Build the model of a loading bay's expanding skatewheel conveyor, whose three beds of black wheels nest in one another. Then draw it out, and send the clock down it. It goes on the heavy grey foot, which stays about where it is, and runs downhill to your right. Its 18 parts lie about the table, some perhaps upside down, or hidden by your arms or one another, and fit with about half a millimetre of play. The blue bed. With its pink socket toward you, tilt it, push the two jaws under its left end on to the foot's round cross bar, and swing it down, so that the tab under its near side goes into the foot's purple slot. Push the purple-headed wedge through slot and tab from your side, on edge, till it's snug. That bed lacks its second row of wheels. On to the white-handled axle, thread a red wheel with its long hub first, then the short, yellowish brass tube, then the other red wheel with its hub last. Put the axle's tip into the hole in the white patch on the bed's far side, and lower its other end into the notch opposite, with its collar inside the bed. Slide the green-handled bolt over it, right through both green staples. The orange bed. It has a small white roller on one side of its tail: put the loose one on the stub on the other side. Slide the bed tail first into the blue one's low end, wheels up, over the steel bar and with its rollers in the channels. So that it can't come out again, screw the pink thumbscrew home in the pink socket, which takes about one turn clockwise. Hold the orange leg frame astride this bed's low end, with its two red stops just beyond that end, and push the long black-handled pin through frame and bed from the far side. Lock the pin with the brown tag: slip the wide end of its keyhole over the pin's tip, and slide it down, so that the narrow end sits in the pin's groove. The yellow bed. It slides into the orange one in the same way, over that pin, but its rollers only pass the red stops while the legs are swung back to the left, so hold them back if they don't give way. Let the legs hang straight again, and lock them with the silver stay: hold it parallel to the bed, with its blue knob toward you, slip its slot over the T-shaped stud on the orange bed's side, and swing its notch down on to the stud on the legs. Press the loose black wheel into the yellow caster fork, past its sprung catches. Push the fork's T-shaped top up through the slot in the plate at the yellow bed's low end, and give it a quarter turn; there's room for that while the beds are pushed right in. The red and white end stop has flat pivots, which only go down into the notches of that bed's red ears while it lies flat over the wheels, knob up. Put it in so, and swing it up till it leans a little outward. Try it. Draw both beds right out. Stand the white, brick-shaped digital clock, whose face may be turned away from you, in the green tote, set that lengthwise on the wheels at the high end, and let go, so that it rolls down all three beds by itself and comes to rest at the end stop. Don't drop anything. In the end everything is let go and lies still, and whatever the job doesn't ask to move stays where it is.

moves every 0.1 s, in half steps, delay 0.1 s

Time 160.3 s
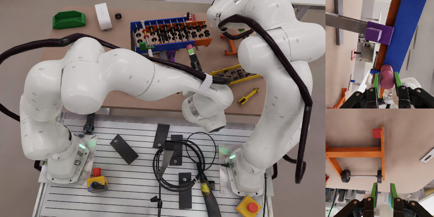C565 R601736470550586506488500599025e580631357 L531705410477500597478403495027e449637338

L500500502492500531490
L500500502492500531490
L500500502492500531490
L500500502494500530490
L500500502494500530490
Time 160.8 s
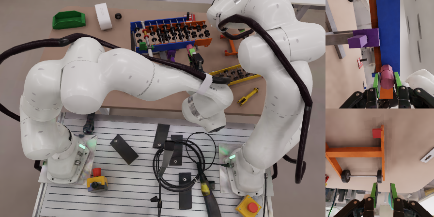C565 R601736470550586506488500599025e580631357 L531705410477500597508400502027e449637338

L500500502494500530490
L500500500500500500490
L500500500500500500490
L500500500498500506490
hold
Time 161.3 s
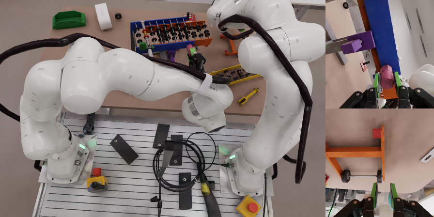C565 R601736470550586506488500599025e580631357 L530705410477500597521402505027e449637338

hold
hold
L500500500500500500514
L500500500500500500514
L500500500500500500514
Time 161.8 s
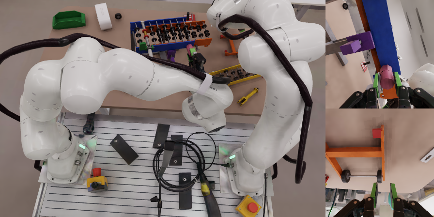C565 R601736470550586506488500599025e580631357 L530705410477500597521402505030e449637338

L500500500500500500507
hold
hold
L502500492
L503500484
L500498466500498496500
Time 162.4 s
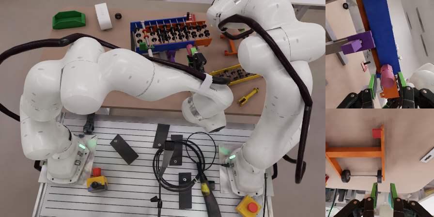C565 R601736470550586506488500599025e580631357 L531705409477501597521402506041e449636338

L495498454501496490500
L477498447503490474500
L457498446502486460500
L435498454503482444500
L423496458506478434500
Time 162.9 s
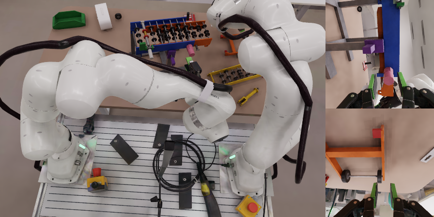C565 R601736470550586506488500599025e580631357 L523705396469507595489401504041e446634334

L418504465510474433485
L424508470510474433485
L426512474514472435488
L427510478514472435500
L431514480518470435500
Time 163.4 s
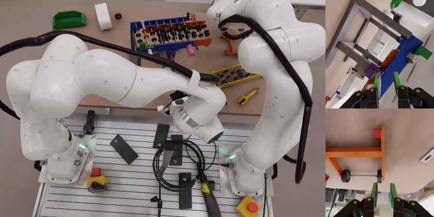C565 R601736470550586506488500599025e580631357 L503706388454521586434427483025e436626332

L431518482520468435500
L433518484521466439500
L435518486521464439500
L437518486525464439500
L439520485525462440500
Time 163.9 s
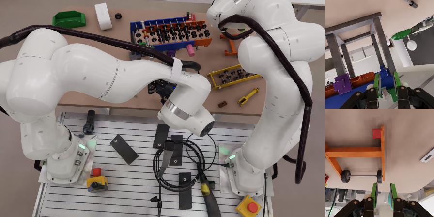C565 R601736470550586506488500599025e580631357 L488710384445534576416477450025e427621331

L441522485527462442500
L443520487527460444500
L443520485527458446500
L445522483527458444500
L449522487529456446500
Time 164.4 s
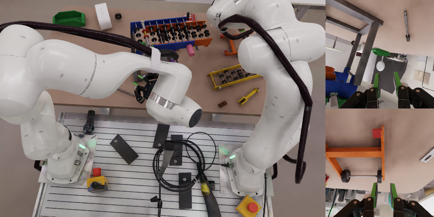C565 R601736470550586506488500599025e581631357 L473715380440547564445534424025e415617329

L447522487529454448500
L451522487527452450500
L453522487527452450500
L455518487529452452500
L455520489529450454500
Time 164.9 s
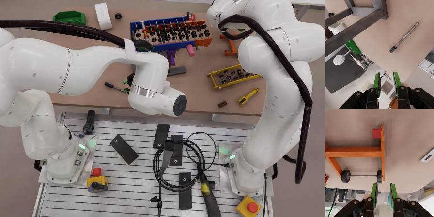C565 R601736470550586506488500599025e581631357 L461720376440561551507568427025e402614325

L457522490528448456500
L459522492526446456500
L464520496526444456500
L464518498526444458500
L464518502524444461500
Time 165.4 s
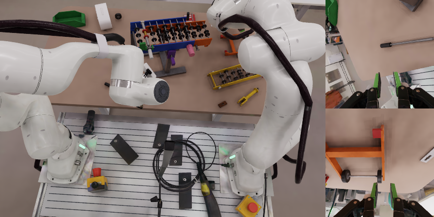C565 R601736470550586506488500599025e581631357 L451725374445574538566567466025e388614320

L466520504524442463500
L469520510522440463500
L471518514520440465500
L473518522520438465500
L473518526518436467500e486510461
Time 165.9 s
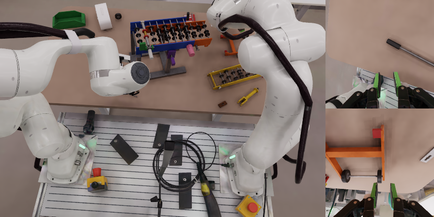C565 R601736470550586506488500599025e581631357 L443730376455586526589539525025e378616313

L476520533516436469500e500506466
L476518541514434471500
L481518545513438475500
L481518547511442477500
L487516545509452481500
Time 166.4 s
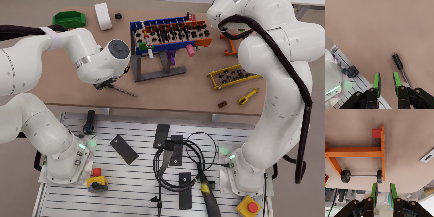C565 R601736470550586506488500599025e581631357 L437734386468594515563509577025e377618307

L490514541505460486500
L493508526504474492500
L495506518502484496500
L496502506502492498500
L496502504
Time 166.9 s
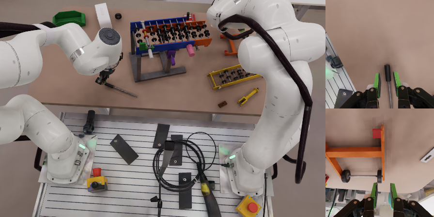C565 R601736470550586506488500599025e581631357 L435736394475596511539500592025e381616308

hold
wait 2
R498512500500500506500 L498514500
R498524500499500514500 L498524500
R498542500497498522500 L498542502
R498552502497498526500 L498550504
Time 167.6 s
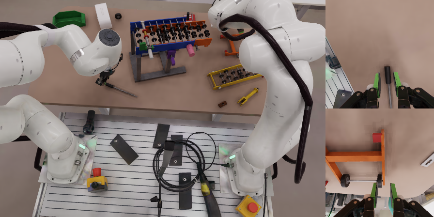C565 R601739470544590505488500599025e581631358 L435740394475596510539500592025e383616310

R496550502499500518500 L498548502
R498542502498500508500 L500538502
R494526502 L500522502
R496518502 L498516502
R502508504 L498508502
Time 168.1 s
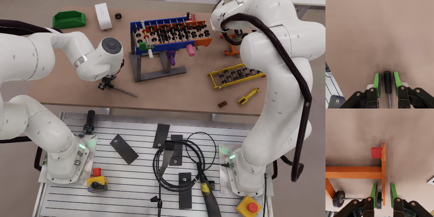C565 R600749469534594504488500599025e583633361 L435750394475596510539500592025e388614317

R500506502
R498502502500500500476 L500498500500500500475
R498502502500500500476 L500498500500500500475
R500502502500500500478 L500498500500500500477
R500502502500500500488 L498500500500502500486
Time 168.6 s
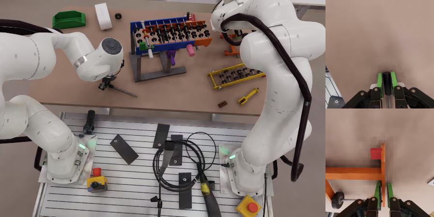C565 R600750469534594504488500599010e583633361 L435750394475596510539500592014e389614317

R500502502500500500494 L498500500500502500486
R500502502500500500495 L498500500500500500486
R500502502500500500495
hold
R500494502 L498484506500502500490
R500486502 L497468512500506498490
R494470498498500504495 L495432524500512494490
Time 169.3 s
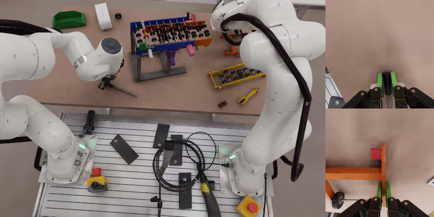C565 R600749470534594504488500599006e583633361 L435749395476596511541500591014e387615316

R488460495498500508495 L494412530498516492490
R475458489495500522495 L496390540495518490490
R465464486492498531495 L501384544495520488490
R455472483490496543495 L509382552495522488490
R449478483489498547495 L513384551495524488490
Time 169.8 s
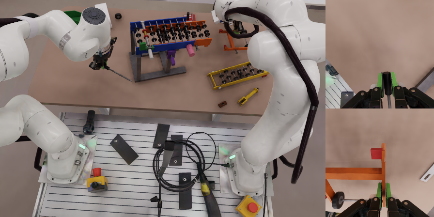C565 R594741468517599500487502599006e588630358 L435723406487598513555496583014e377618307

R451484481489496551495 L525392559495524488490
R455486485489496549495 L534396564495524486490
R455484485489496549495 L546410573497524488490e533484550
R455484487489496549495 L555418579497522488490e546482562
R457486490491496551495 L567438584497520488490
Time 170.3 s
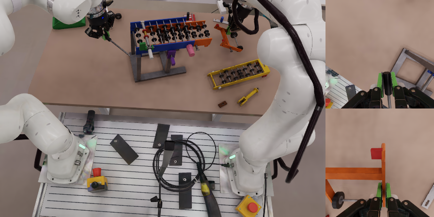C565 R580736463468594489482505598006e595630359 L445693425504599513573489568014e379616316

R459488490491496551495 L573448590497520488490
R457484488491496549495 L581468594499518490490
R455482489491494549495 L586478595500516492490
R453486489491496549495 L588494597502514492490
R455490489489496551495 L588500601504512492490
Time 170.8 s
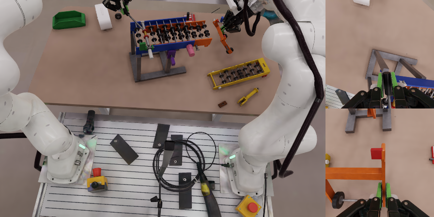C565 R569733460430569480477504597006e601636366 L466685450515598512581481555014e396616337

R453494487491496551495 L586508599506510492490
R451496487491496549495 L588512597506510494490
R451506487491498547495 L590516595508510494490
R451512487491498547495 L592518595510510493490
R457516486494500538495 L593524589512510493490
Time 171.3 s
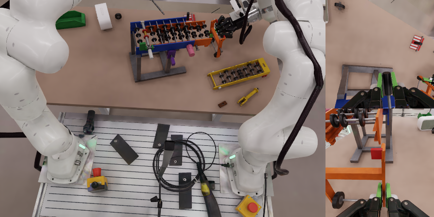C565 R557734456409534474473502596006e606644375 L487689473522596517584473547014e415623355

R461514486496500530495e501534526 L597528583512510493490
R463502488497498516495e491516513 L604538570514510493490
R467502490498498508495 L606546560516512493490
R478498493 L601554542516512493490
R486496495 L596558531516512491490
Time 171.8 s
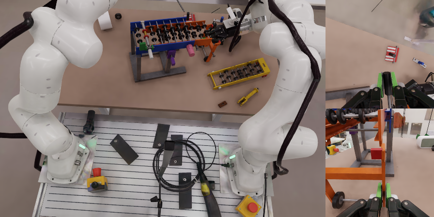C565 R548737454405514473473499596006e607652380 L513699491530592526586463534014e431639370

R494496494 L581558515514512493490
R496496496 L572556506512510495490
R498498498 L552542501508506496490
L540532500506506496490
R498498498 L524522499
